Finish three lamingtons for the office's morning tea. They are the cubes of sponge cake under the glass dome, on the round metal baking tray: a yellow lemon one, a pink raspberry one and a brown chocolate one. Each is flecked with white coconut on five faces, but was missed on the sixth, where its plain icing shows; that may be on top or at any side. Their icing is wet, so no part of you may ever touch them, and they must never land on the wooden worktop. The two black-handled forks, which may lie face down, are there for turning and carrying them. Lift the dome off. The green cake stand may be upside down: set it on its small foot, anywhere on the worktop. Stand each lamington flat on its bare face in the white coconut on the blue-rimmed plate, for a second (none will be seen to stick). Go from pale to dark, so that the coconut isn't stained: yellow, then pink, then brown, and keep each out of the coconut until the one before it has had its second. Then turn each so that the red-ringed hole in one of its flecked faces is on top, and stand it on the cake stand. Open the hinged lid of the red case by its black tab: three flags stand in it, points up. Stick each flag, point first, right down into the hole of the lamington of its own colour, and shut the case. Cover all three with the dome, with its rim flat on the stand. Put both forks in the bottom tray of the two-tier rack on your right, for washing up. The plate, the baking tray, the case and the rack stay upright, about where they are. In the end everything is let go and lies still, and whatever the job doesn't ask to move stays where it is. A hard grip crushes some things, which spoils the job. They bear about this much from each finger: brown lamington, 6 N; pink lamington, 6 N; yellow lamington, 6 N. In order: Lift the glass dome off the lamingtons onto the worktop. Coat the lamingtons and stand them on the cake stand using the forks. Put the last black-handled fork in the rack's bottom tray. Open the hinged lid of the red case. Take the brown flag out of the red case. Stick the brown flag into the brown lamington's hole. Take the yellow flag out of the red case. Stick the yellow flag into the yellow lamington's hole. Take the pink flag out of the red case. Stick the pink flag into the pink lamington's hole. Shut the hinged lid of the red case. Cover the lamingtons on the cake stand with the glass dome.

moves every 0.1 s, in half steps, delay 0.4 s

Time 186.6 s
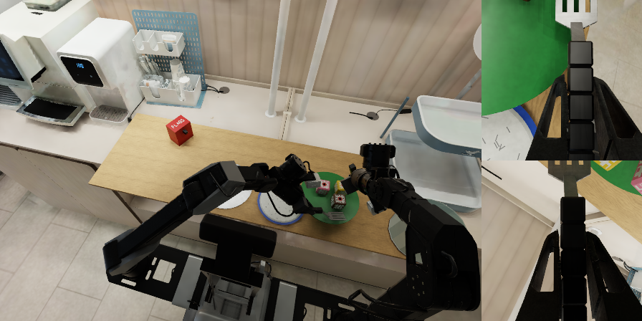C555 R589668356517575563413542473016 L560690334572565476501463407016

R504482499 L499506498
R502490499 L499506498
R502494499 L499506498
R502494499 L499506498
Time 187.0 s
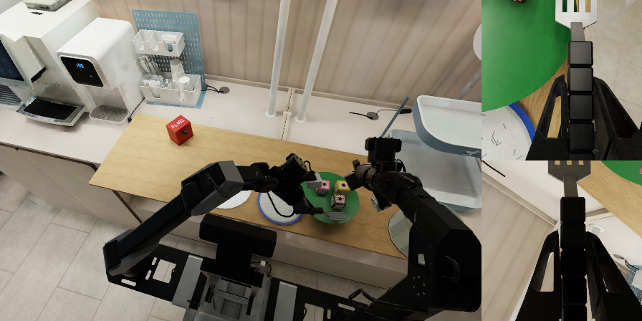C555 R590662356517576563413542473016 L560688333572565477502465407016

R502494499 L499504498
R502494499
hold
hold
hold
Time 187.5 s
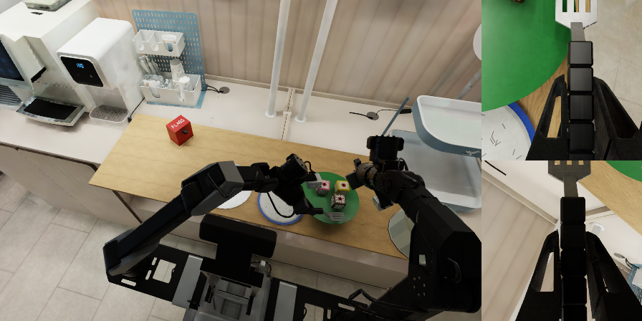C555 R590661356517576563413541473016 L560689333572565477501465406016

hold
R526494520497486482490
R551486542492470463490
R570492554491468457490
R572504553487468458490
R576510546487468458490
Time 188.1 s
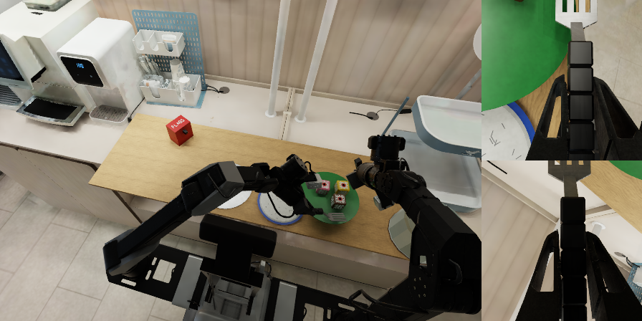C555 R591660356517575564415544471016 L560689333572566476502465406016

R576514544487468458490
R579522539485468459490 L484496502503506497490
R581528538483468459490 L469492502505510495490
R584536534483470459490 L445482502506514492490
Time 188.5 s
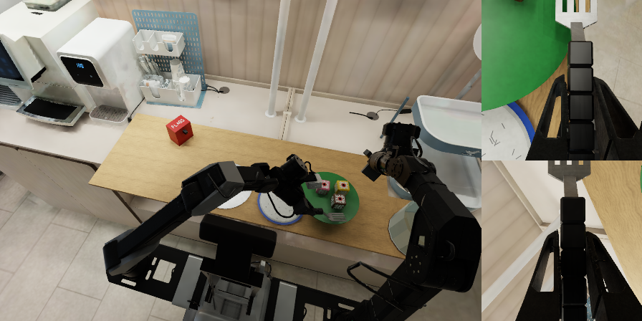C555 R604658365524574564443563448016 L560689333572566476502465406016

R585542531483470459490 L428472509508518490490
R587550524481470460490 L424470516509522487490
R588556520479470460490 L430472523510522485490
R587564514477470461490 L434478526510522485490
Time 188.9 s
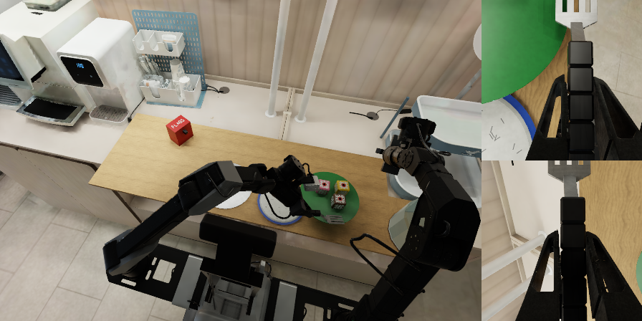C555 R619661373530572562481569430016 L556689332572565474495468405016

R586568512477470461490 L437478527510524483490
R586576506477470461490 L457480534511524480490
R587582501475470461490 L476486544511520478490
R587592493473472462490 L491490544509520479490
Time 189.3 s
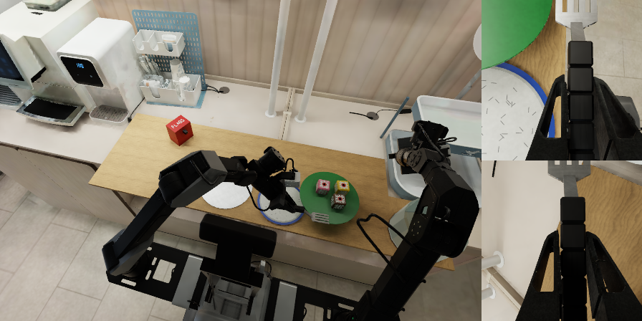C555 R636670377538570560520558421016 L543684334572560467476477406016

R586600489472472464490 L496492547509518479490
R585608484470472465490 L508494545509514481490
R584610482470472465490 L518498543507510481490
R557592495479484483490 L522498536506508484490
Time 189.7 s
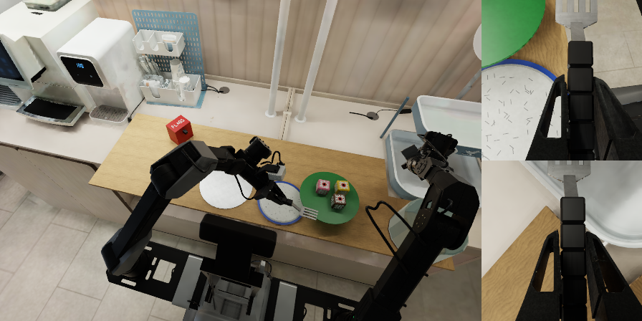C555 R653682378545567559554532422016 L535681340574553458456490411016

R530572511488498503490 L519500532505508486490
R519554524492500508490 L515498527503508489490
R518544530494498508490 L513496524504506491490
R517544524493500506490 L509496518502504491490
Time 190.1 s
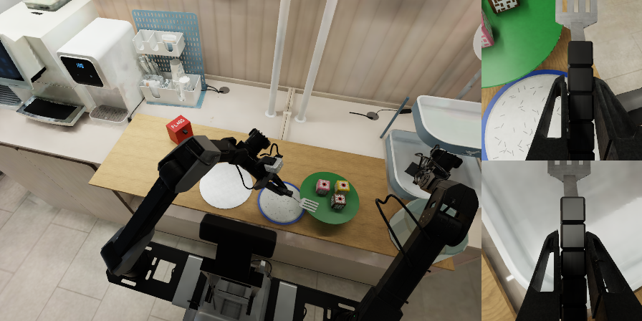C555 R670701375550567555573501432016 L537681347575547454447502415016

R514542521493500506490 L507496517502502493490
R508534514493500506490 L506496513502502493490
R507522511 L505494511501502496490
R503514505 L502496508
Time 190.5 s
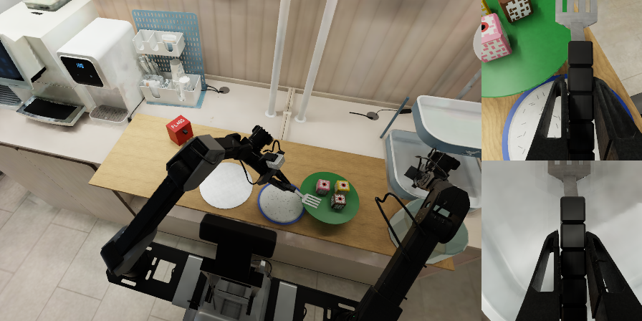C555 R674710379547572551574500432016 L540682351576543451443508418016

R502506501 L500496506
R500506500 L499496504
R500506500 L499494504
R500506500 L499494504
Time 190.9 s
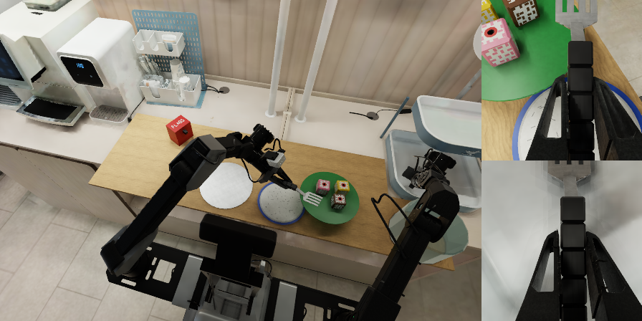C555 R676716381544576548574499433016 L541682353576542451442511419016

R500506500 L499496502
R498506499 L499498502
R498506499
hold
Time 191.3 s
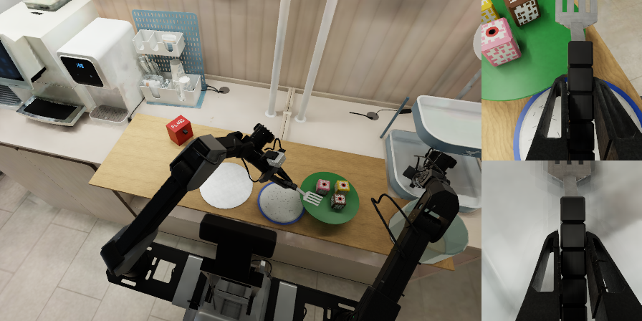C555 R676716382545575548574500433016 L541681353576542451442511419016

hold
hold
hold
R500500500500500500540
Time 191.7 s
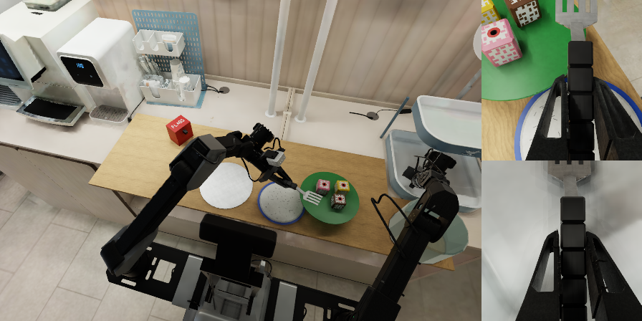C555 R676716382544575548574500433016 L541681354577541451442511419016

R500500500500500500540
R500500500500500500534
R500500500500500500514
hold
hold
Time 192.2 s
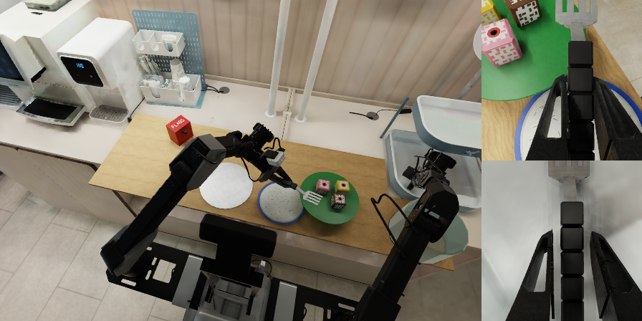C555 R676716382545575548574500433034 L541681354577541450442511419016

hold
hold
hold
hold
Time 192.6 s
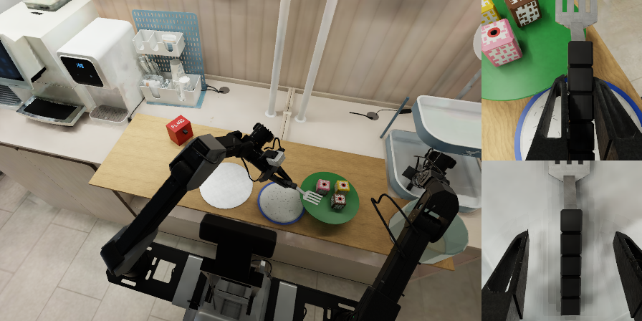C555 R676716382545575548574500433057 L541681354577541450442511419016

R488472487505500495500
R476444473510500491500
R468424465511500489500
R468418465513500488500
R440418485502484493500
R413418507491470498500
R396408522489460499500
R394404522491458496500
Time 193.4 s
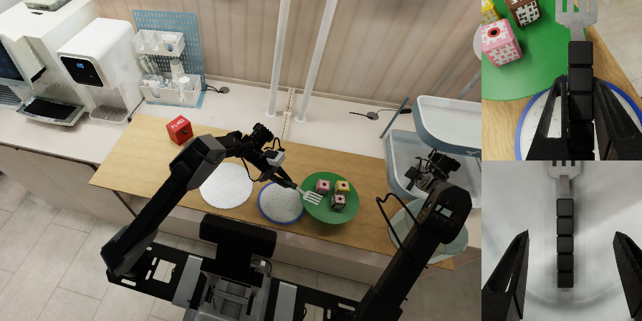C555 R673706377549569554574500432057 L541681354577541450442511419016

R392414512493456496500
R384424506493454496500
R377436498491454498500
R374446492491452498500
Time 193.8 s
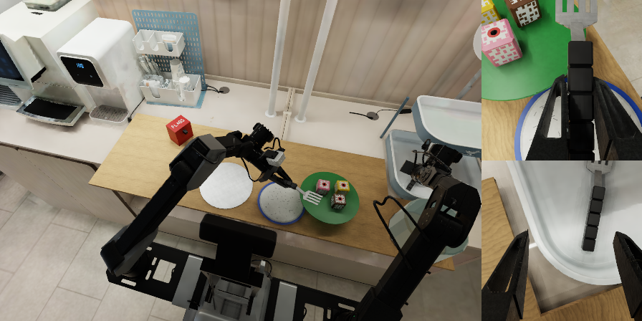C555 R657691377539571558586496448057 L541681354577541450442511419016

R371458483493450496500
R369468475493450498500
R368480465493448498500
R371488460493448498500
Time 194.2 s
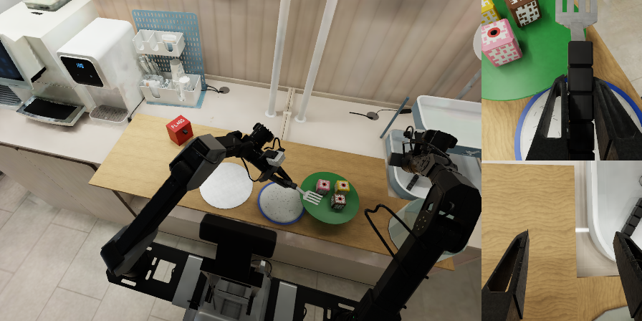C555 R635677378520574564597492479057 L541681354577541450442511419016

R373496449494448500500
R375500442496448499500
R380506433498450499500
R383510428499450498500
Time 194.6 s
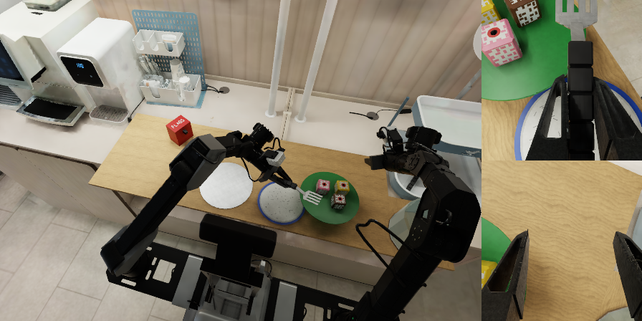C555 R610672373499577564598489515057 L541681354577541450442511419016

R388512422500450500500
R391512417501448502500
R414510426501458502500
R433506437501468502500
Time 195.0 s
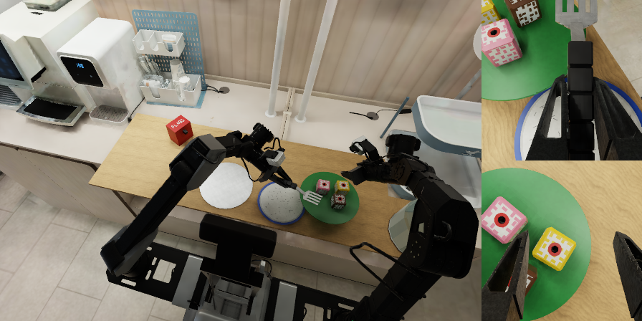C555 R586672362477578558587489549057 L541681354577541450442511419016

R452504453502476499500
R463502464502482499500
R475500476502488499500
R481500484500490500500
